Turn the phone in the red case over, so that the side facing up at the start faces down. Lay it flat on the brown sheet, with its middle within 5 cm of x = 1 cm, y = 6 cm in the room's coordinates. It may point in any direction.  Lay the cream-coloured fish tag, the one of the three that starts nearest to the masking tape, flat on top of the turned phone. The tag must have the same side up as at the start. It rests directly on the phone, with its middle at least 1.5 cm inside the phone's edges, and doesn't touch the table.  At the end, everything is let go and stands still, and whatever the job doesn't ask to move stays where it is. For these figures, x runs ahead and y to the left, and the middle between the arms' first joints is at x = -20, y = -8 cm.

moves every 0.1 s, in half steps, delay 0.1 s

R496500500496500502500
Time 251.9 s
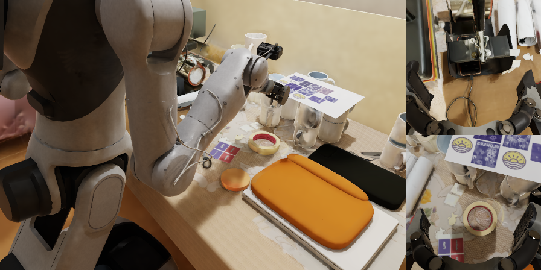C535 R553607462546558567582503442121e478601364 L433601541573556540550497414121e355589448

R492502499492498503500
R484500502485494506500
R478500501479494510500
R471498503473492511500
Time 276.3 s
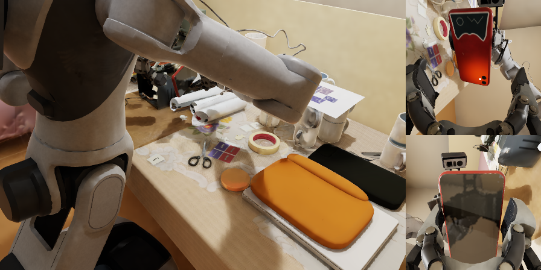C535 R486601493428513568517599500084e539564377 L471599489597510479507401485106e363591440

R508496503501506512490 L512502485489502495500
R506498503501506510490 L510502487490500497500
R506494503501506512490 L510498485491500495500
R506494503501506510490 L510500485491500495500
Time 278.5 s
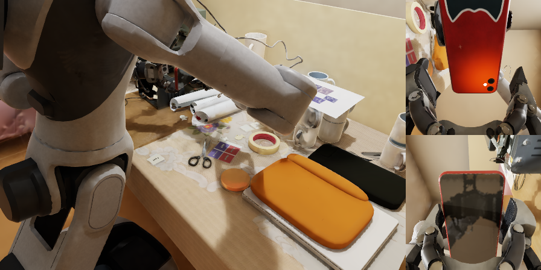C535 R490598494433500575500600499084e536568374 L483599478597499477500400501102e369591434

L517500490
L515498492
L513500493
L511500493
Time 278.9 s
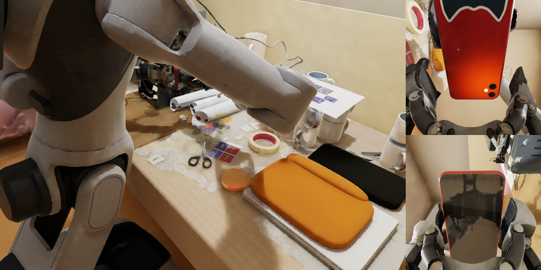C535 R490598494433500575500600499084e536568374 L486599476597499477499400501102e371591434

L507500495
L506500497
L511500495e497502510
L509500495e495502511
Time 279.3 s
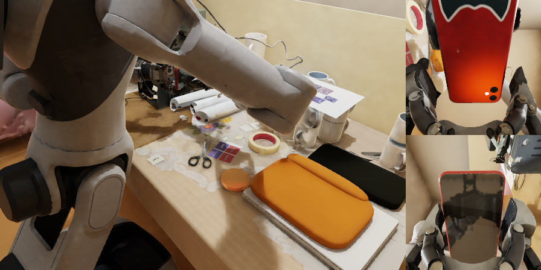C535 R490598494433500575500600499084e536568374 L487599476597499477499400501102e371591434

L502500496498502500460
L500500500498502500460
L500502500500500500471
L500502500500500500474
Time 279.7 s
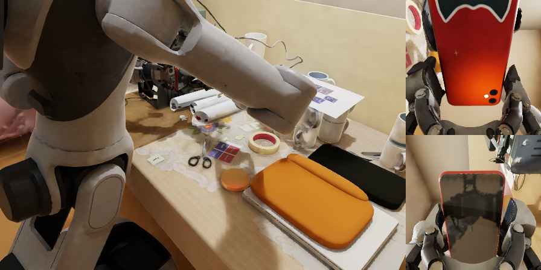C535 R490598494434500575500600499084e536568374 L488599475597499477499400501087e371592435

L500502500500500500474
L500502500500500500474
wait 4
R500500500500500500514
R500500500500500500511
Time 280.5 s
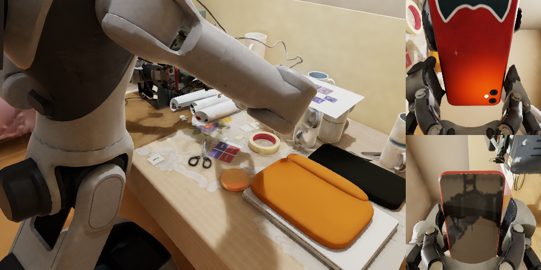C535 R490598494434501575500600499085e536568374 L488599475597499477499400501087e371592435

R500500500500500500508
L500496500
L500496500
L500496500
L500496500
hold
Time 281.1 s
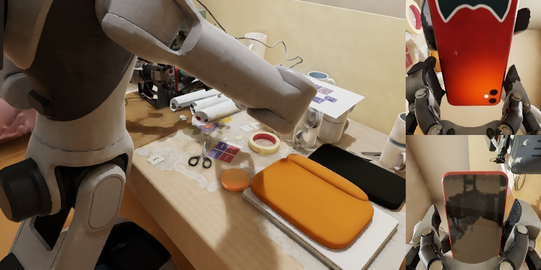C535 R490598494434500575500600499094e536568374 L488599475597499477499400501087e371592435

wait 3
R506500497
R513500493
R528500485 L498500500
R542502481500498498500 L498502500502500502490
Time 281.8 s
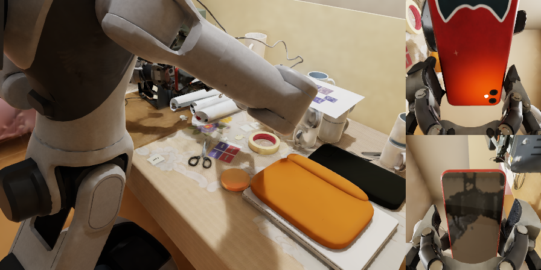C535 R491598492433500574499600499094e537567373 L488599475597499477499400501087e370592435

R547506479499494490500 L492508501507502507490
R545506479498492484500 L486514502511504509490
R536508482499488476500 L477520503516506516490
R530514485497484471500 L471526503522508521490
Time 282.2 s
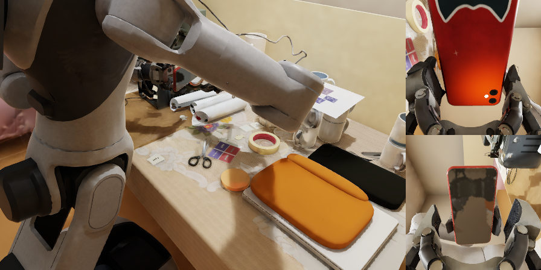C535 R499599488428508569511599499094e539564372 L486602475597507475506400495087e368591437

R524514487497480470493 L469526505526508523490
R521514488498480468493 L467528504526508523490
R519512490498480468492 L468526502524508523490
R519512488497480470495 L467528504524508523490
